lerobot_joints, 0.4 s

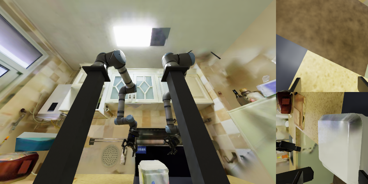R joints -98 -196 -62 -44 146 -37, 506 -288 264, -18 86 -48, 9 -47 -88, 86. L joints -106 -185 -80 -31 90 137, 383 60 230, -41 12 -90, -40 87 29, 88. Camera -459 -25 305, 83 1 55, 0 -100 0
{"right_j1.pos": -98.1, "right_j2.pos": -195.7, "right_j3.pos": -62.1, "right_j4.pos": -44.0, "right_j5.pos": 145.6, "right_j6.pos": -36.8, "right_grip.pos": 98, "left_j1.pos": -105.5, "left_j2.pos": -184.9, "left_j3.pos": -79.6, "left_j4.pos": -30.5, "left_j5.pos": 90.1, "left_j6.pos": 136.6, "left_grip.pos": 100}

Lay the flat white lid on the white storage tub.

{"right_j1.pos": -98.5, "right_j2.pos": -192.1, "right_j3.pos": -66.1, "right_j4.pos": -43.6, "right_j5.pos": 145.4, "right_j6.pos": -37.4, "right_grip.pos": 100, "left_j1.pos": -105.5, "left_j2.pos": -184.9, "left_j3.pos": -79.6, "left_j4.pos": -30.5, "left_j5.pos": 90.1, "left_j6.pos": 136.6, "left_grip.pos": 100}
